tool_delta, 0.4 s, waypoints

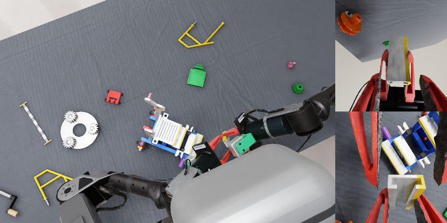R 185 762 101, -60 79 -9, -53 -31 79, 26. L 160 733 76, 59 54 61, -53 -31 79, 39. Camera 923, 0 97 23, 100 0 0

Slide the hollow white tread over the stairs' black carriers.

R500500500500500500474 L498499504500499500499
